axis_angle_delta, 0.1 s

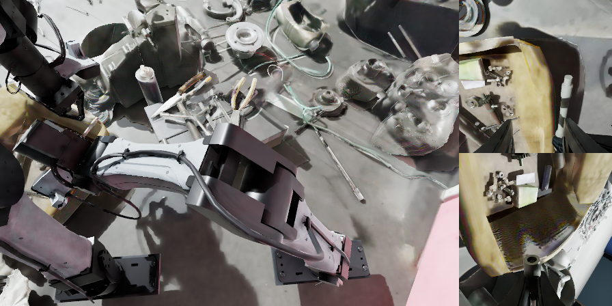R 266 305 196, 53 54 -65, 28 61 74, 8. L 334 299 244, 1 -2 -100, -58 -82 1, 38. Camera -8 -5 728, 42 -6 -91, -7 -100 3

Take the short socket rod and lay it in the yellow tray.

right position: -0.1 0.7 -0.5; rotation: 0.26 0.14 0.96 1.1; gripper: 0.0
left position: -0.6 -0.9 -0.2; rotation: 0.62 0.74 0.25 2.0; gripper: 3.8
